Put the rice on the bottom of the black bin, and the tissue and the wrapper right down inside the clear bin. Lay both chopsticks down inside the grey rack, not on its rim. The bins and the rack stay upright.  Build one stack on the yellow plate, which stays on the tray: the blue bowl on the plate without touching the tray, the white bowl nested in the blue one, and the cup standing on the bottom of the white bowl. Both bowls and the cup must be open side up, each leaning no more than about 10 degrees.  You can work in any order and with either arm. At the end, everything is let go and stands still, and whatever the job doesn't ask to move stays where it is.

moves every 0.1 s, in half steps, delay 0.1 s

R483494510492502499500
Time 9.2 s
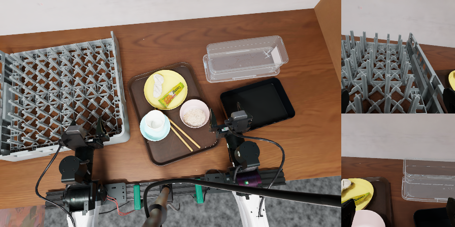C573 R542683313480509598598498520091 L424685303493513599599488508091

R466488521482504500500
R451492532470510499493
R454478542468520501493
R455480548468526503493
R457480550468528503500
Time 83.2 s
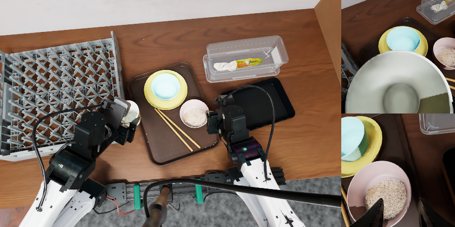C573 R534700313476570567597521514033 L463670303538560570588500452074

hold
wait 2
R500518522
R496538542
R494548540
R494558520494498499500
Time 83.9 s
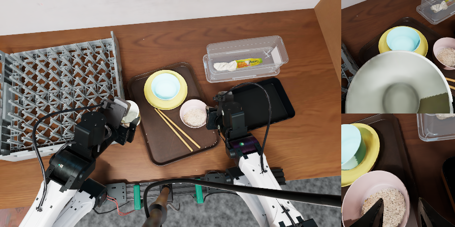C573 R534705319477570568597521512033 L463670303538560570588500452074

R495550512
R495548508
R498544504
R498530502
R498522500
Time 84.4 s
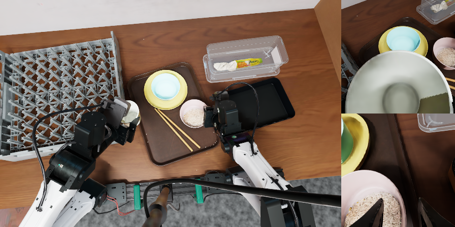C573 R533713322477570567597521512033 L463670303538560570588500452074

R496520498
R496522496
R496522496
R496520498
R496520498
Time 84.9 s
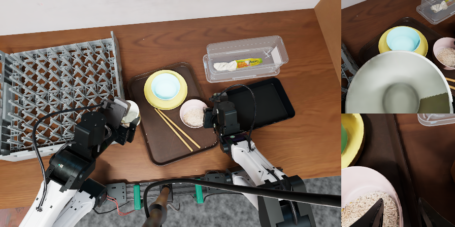C573 R533717322477570568597521512034 L463670303538560570588500452074

R496518496
R496512496
R496504498
R496502498
R496502498
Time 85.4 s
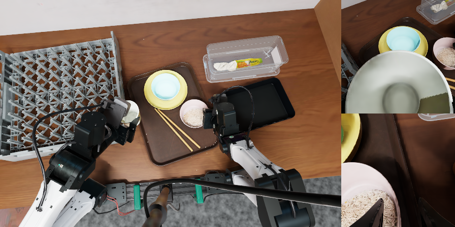C573 R533719322477570567597521511034 L463670303538560570588500452074

R496502498
R496502500
R496500500
R496500500
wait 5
R498502500498498500466
R498502500498498500466
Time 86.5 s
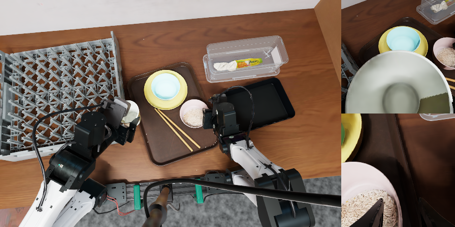C573 R533719322476570567597521513012 L463670303538560570588500452074

R500500500500500500488
R500500500500500498492
R500502500500500498492
R502502500500500498492
R499454510504500500492
R496408520510500501492
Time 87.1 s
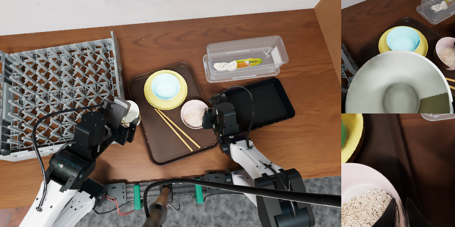C573 R533719321476572565597521513009 L463670303538560570588500452074

R514368527516500499492
R530336543524502502492
R553364539518500496492
R563402532513496491492
R568432524507494487492
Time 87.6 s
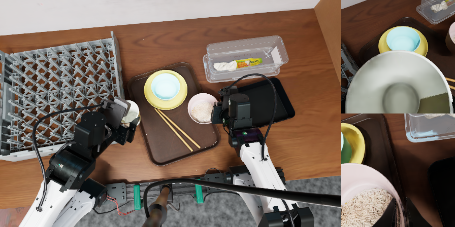C573 R543701323481573566598518508009 L463670303538560570588500452074

R542446520509490489492
R544452524509488487492
R556458523507490485492
R574460523506494480492
R554460521509492485492
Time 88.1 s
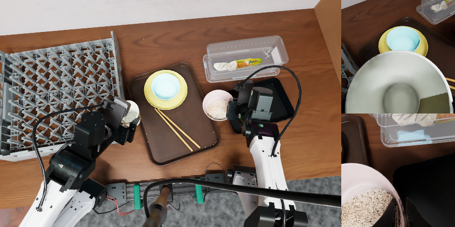C573 R557698324488576564599509508009 L463670303538560570588500452074

R556460523510490483492
R564462522506490482492
R578460523506492478492
R558462522508492483492
R560462522508492483492
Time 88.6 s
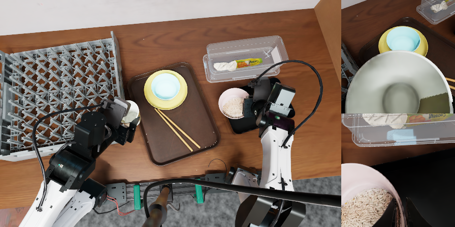C573 R571696326496577563600498508009 L463670303538560570588500452074

R568462520504492480492
R582462522504494478492
R562464522506492482492
R562464520506492482492
R570464521504494480492
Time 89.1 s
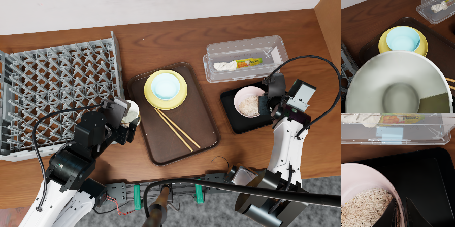C573 R584694327503579561599489510009 L463670303538560570588500452074

R584462522504496478492
R565466518504496482492
R569468516504496480492
R577466517502496478492
R592464521502498474492
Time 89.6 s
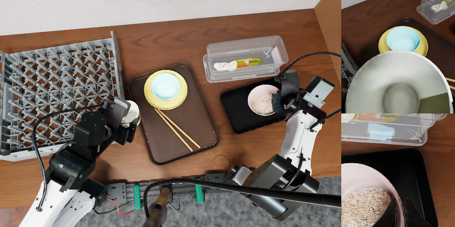C573 R599693329510579560597480511009 L463670303538560570588500452074

R571466519502498478492
R567468518501496468492
R568466522498494458492
R549472515497494449492
R524480506493494445492
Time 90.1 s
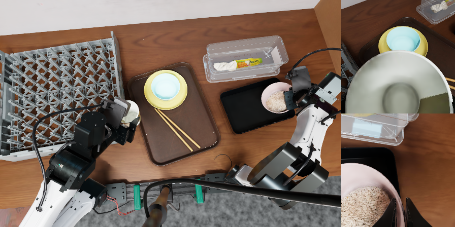C573 R611691332522577560591462514009 L463670303538560570588500452074

R496490500491494445492
R476496500489492447492
R476492502491494445492
R478492502493498443492
R476498498491502443492
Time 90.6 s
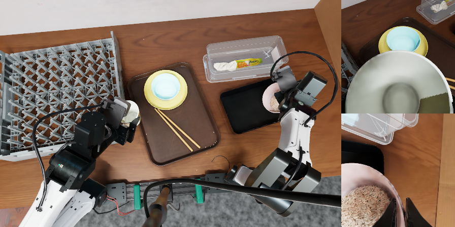C573 R606693335541568561572435524009 L463670303538560570588500452074

R476504494491506443492
R477514490489508443492
R479520486487510445492
R479516484487512443492
R477512484487514443492
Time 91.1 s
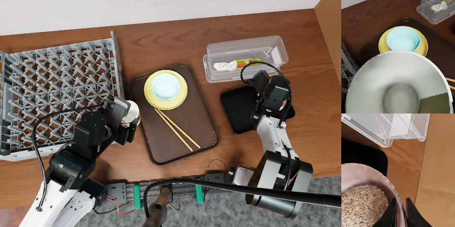C573 R597697337559552562545415527009 L463670303538560570588500452074

R475506484487514443492
R480498482489516443492
R492496479490516457492
R494498477487516463492
R494494481491514465492
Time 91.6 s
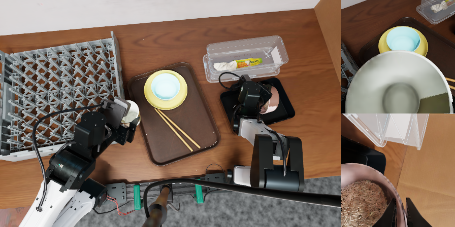C573 R591699337573534559519406530008 L463670303538560570588500452074

R487494487493510467492
R489498485491510469492
R496498484492510477492
R493498485492510479492
R489498487494508479492
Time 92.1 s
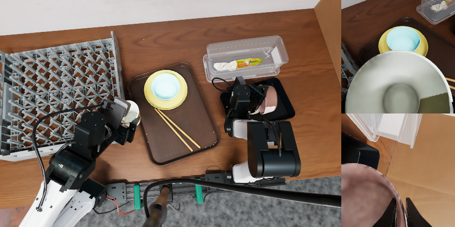C573 R588699337578522558504405530008 L463670303538560570588500452074

R485500491494508477492
R489506487492508481492
R497506488489508487492
R501502486493508493492
R499498490498506496492
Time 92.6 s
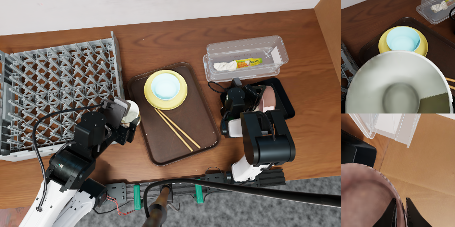C573 R586699337581516557496405532008 L463670303538560570588500452074

R499498492498506498492
R499498494
R499496494
R498494496
R496492496
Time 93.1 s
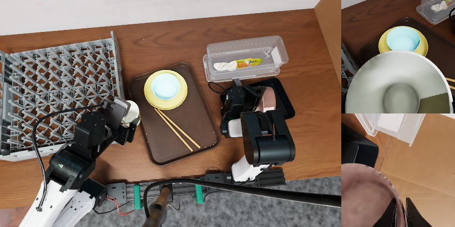C573 R586700336581517556495406534008 L463670303538560570588500452074

R496492496
R498492496
R498492496
R498492496
R498492496
R518464504508504503492
R537434512512506505492
R551414517516504518492
R556406521521502530492
R548414519526498541492
R540416522532496547492
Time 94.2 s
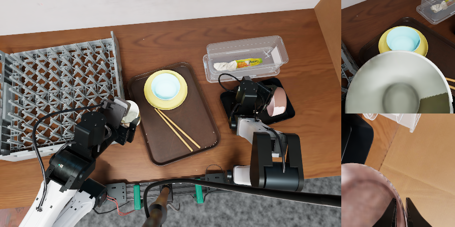C573 R596692334581529550507409541008 L463670303538560570588500452074

R524422526533494551492
R510426527535494554492
R479438530535494554492
R455448528533496553492
R431460528529498553492
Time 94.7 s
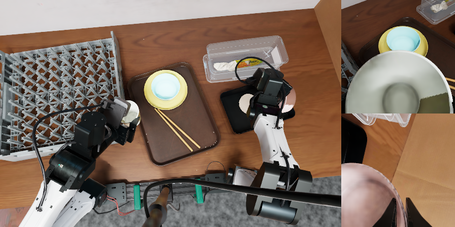C573 R597686334568552552536415538008 L463670303538560570588500452074

R417464526529500551492
R423462529528502541492
R423470527524504540492
R419478525520504542492
R426482523519504538492
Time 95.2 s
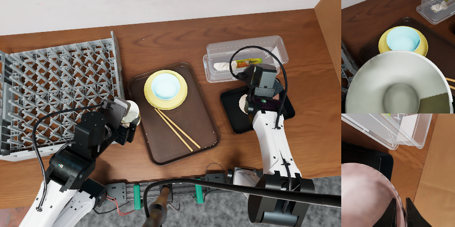C573 R583686335552566554557426535008 L463670303538560570588500452074

R422482523518504542492
R416480522516504544492
R422480523516504540492
R418480522516504542492
R412484520512504545492
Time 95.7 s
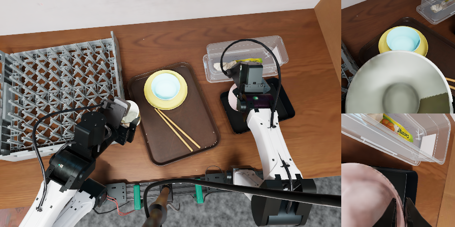C573 R568687336536574557573439532008 L463670303538560570588500452074

R420484519512504541492
R416482520512504543492
R410484518510504545492
R418482516510504541492
R415490512508504543492
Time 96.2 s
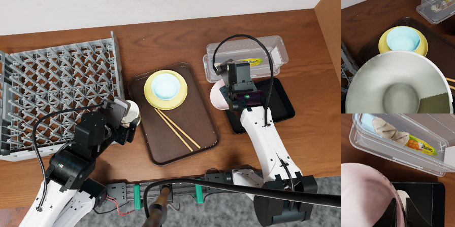C573 R553688337519579559585457531008 L463670303538560570588500452074

R411498506504504545492
R417500504502504540492
R415502504502504542492
R409502506502504544492
R419504503500504540492
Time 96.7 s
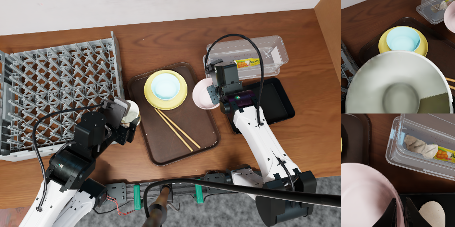C573 R536689337499580560593478530008 L463670303538560570588500452074

R416506500498502542492
R410506500500502544492
R418508498498502540492
R426516493495502536492
R436516494495504532492
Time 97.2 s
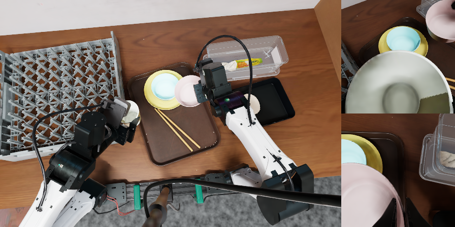C573 R523689338483577562595497530008 L463670303538560570588500452074

R440516494495502530492
R448514495496502526492
R456512494496502522492
R467516493494500518492
R474518494495500514492
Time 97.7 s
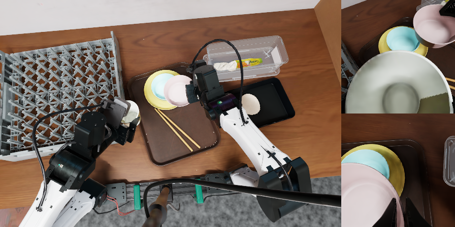C573 R515691338474573563595509529008 L463670303538560570588500452074

R476520494495500512492
R476520494497500510492
R476520494497500510492
R480520494495500510492
R484514495495500508492
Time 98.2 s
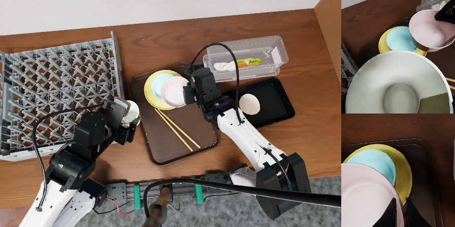C573 R513695338471572563595513529008 L463670303538560570588500452074

R486508495495498506492
R486504495497498506492
R488502497
R488504497
R488504497
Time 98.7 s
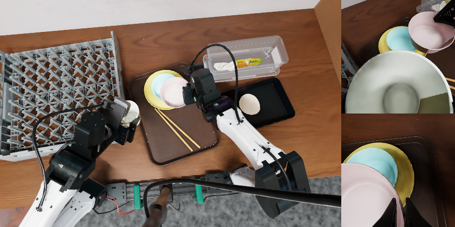C573 R512695338470573562595514529008 L463670303538560570588500452074

R490504497
R490504495
R490504495
R490504497
R490502497
R490502497
R490502497
R490502497
R476498522
R461494549496502504492
R453482570
R450478580498504504492
R453492578496504502492
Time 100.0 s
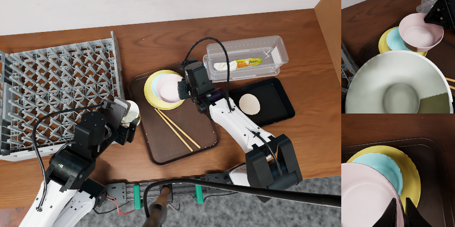C573 R507697346470576558595516528008 L463670303538560570588500452074

R457506568494504501492
R474522540494504499492
R488524519
R493524507500502500492
R496524504
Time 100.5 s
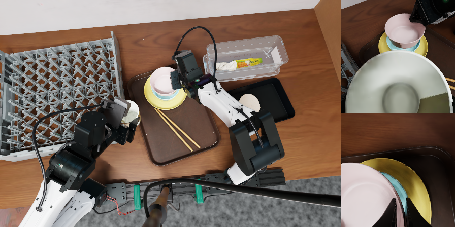C573 R502703354471578555595517526008 L463670303538560570588500452074

R501534494494502497492
R503530492494502495492
R500524496
R500520498
R500524498
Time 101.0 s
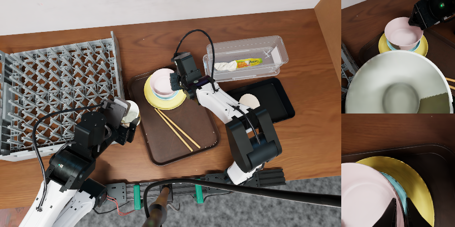C573 R502707354471579554595517526008 L463670303538560570588500452074

R500526498
R500526498
R500522498
R500516496
R500510496
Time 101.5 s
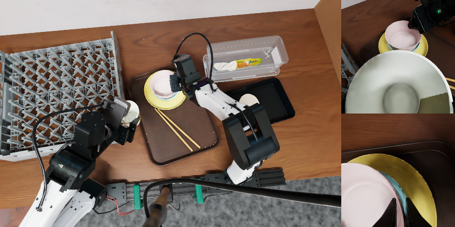C573 R502711353472579554595517526008 L463670303538560570588500452074

R500508498
R500506498
R500506498
R500506498
R500506498
R500506498
R500506498
R500504500
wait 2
